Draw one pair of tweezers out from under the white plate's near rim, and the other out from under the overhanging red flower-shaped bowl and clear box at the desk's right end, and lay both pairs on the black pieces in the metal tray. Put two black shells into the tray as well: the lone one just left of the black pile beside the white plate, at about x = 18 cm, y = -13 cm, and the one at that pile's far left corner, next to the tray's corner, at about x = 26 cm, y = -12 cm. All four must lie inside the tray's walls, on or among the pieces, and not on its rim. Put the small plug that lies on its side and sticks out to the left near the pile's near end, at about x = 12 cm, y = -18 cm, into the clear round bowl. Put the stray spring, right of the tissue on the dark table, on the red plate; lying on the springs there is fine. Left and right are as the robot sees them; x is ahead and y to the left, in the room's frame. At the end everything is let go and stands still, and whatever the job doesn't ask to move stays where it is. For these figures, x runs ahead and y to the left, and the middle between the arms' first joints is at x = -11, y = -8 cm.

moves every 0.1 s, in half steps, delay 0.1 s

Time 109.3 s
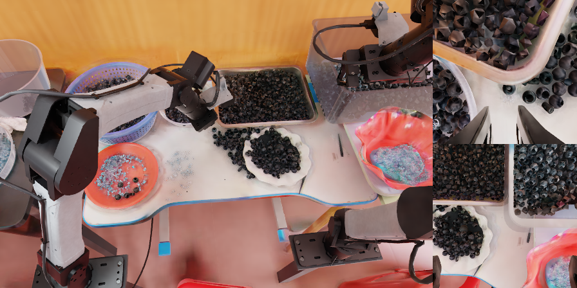C558 R576605357494589544599501512098 L495662371533589531550511414021

L495508477496508497500
L497502479496506497500
L497500479496506497500
L497500479496506497500
L497500479496506497500
L497500479496506497500
L497500479496506497500
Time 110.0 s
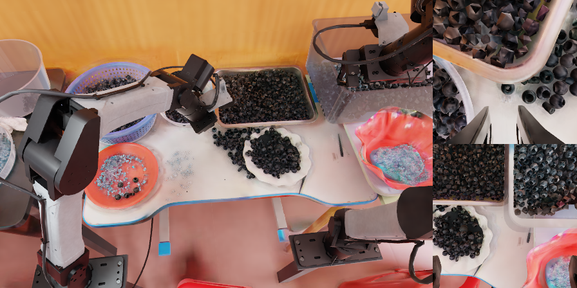C558 R576605357494589544599501512098 L495663370533590530550511414021

L498494484498506498500
L501486492
L503482496
L500484498
L500486498
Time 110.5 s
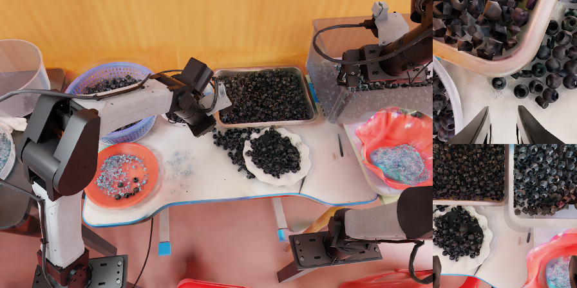C558 R576605357494589544599501512098 L495665368533590528547509412021

L500486498
L500486498
L500486498
L500486498
L500488498
L498494498
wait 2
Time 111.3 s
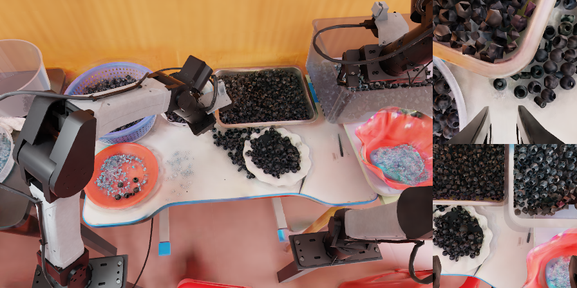C558 R576605357494589544599501512098 L495663368535589529547510412021

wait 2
L500506502
L503512505
L505518507
L505520507
L505526507
L503534507
L503540505
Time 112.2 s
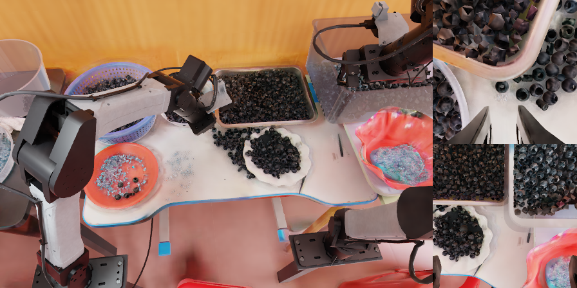C558 R576605357494589544599501512098 L495662369536588530547511413021

L502542502495500503500
L502550502493500505500
L504554503493500505500
L503554505493500505500
L503552505493500503500
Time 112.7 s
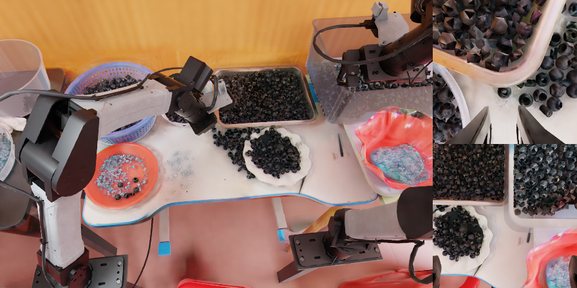C558 R576605357494589544599501512098 L496664370536588531547511413021

L503550505493500503500
L504550503493500503500
L503552505493500505500
L503554505493500505500
L503552505495500503500
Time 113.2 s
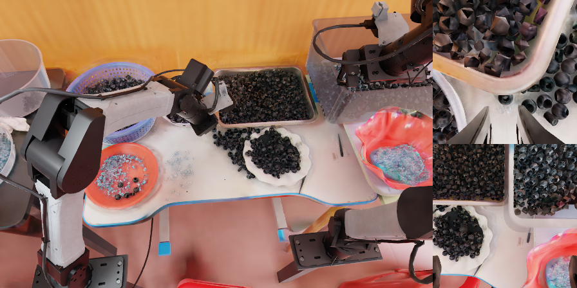C558 R576605357494589544599501512098 L497666371536588531547511413021

L505548507
L503548505495500503500
L502552502493500505500
L500556500493500505500
L500556500493500505500
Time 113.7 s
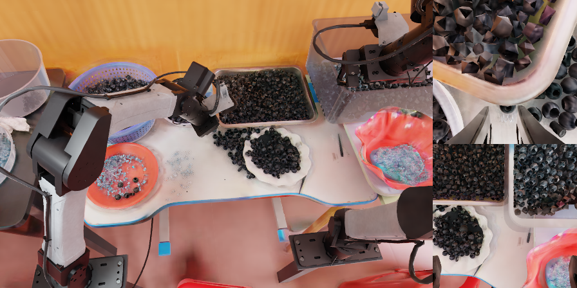C558 R576605357494589544599501512098 L498669372537587532547512413021

L498552498491500507500
L497556495491500507500
L499556496491500507500
L499550496491500507500
L497552495491500507500
